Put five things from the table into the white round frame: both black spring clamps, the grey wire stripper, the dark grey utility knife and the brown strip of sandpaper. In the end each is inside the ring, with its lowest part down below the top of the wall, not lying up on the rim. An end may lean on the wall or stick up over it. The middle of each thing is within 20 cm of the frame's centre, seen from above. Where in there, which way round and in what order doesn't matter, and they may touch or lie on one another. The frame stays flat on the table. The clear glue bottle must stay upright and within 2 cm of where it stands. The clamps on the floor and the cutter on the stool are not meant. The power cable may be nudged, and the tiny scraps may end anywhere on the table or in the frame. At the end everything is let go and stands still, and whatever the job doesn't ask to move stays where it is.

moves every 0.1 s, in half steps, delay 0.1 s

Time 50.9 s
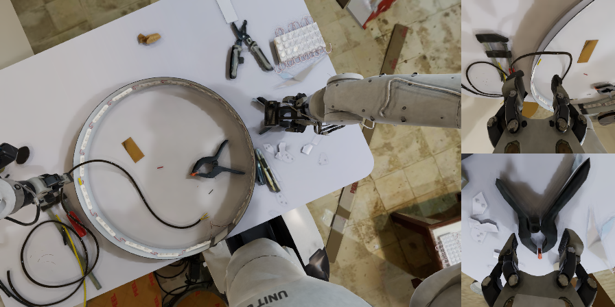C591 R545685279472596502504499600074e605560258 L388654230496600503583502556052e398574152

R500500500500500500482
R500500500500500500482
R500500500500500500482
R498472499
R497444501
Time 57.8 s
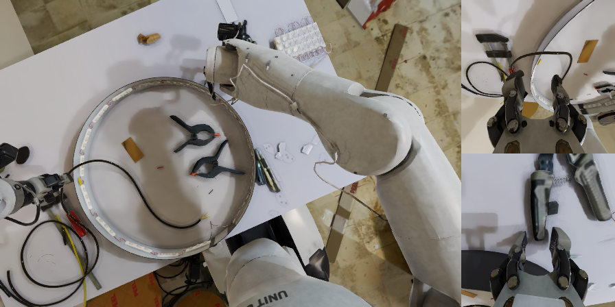C591 R502686314503596528599500489034e551579256 L388654230496600503583502556052e398574152

R500500500500500500474
R499498502500500500485
R502500501500500500485
R502500501500500500485
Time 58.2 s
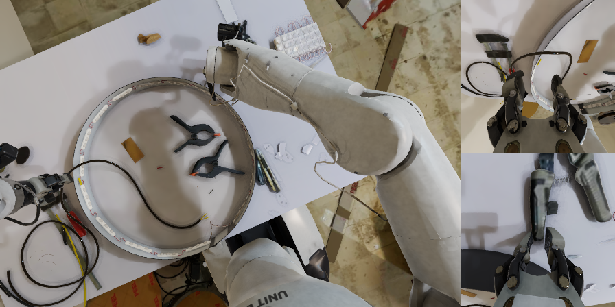C591 R502686313503596527599500489024e552577257 L388654230496600503583502556052e398574152

R501470498
R500440496
R492418485
R488414471e510408503
R490448476e497436496
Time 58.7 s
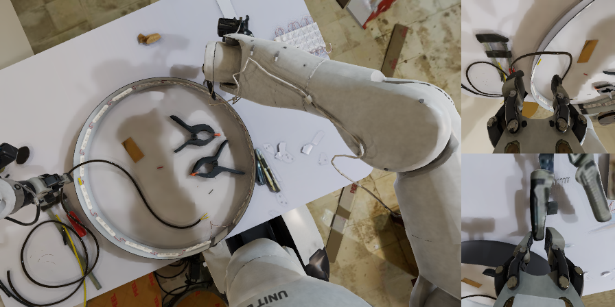C591 R502673309503597526599500488024e555569258 L388654230496600503583502556052e398574152

R498476499
hold
hold
hold
